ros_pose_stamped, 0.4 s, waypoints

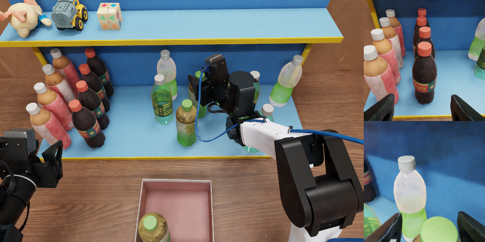R 550 -72 213, 83 55 -13, 55 -83 0, 50. L 289 276 267, 95 -5 -32, -5 -100 0, 50. Camera 24 -21 741, 56 0 -83, -2 -100 -1
right_pose: {position: {x: 0.5496, y: -0.0717, z: 0.2134}, orientation: {x: -0.719, y: -0.215, z: -0.633, w: 0.190}}
right_gripper: {position: 0.0501}
left_pose: {position: {x: 0.2886, y: 0.2760, z: 0.2675}, orientation: {x: 0.812, y: -0.020, z: 0.584, w: 0.014}}
left_gripper: {position: 0.0505}

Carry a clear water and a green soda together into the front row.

right_pose: {position: {x: 0.5162, y: -0.1536, z: 0.2570}, orientation: {x: -0.742, y: -0.157, z: -0.637, w: 0.139}}
right_gripper: {position: 0.0507}
left_pose: {position: {x: 0.3892, y: 0.1561, z: 0.2616}, orientation: {x: 0.842, y: -0.056, z: 0.536, w: 0.033}}
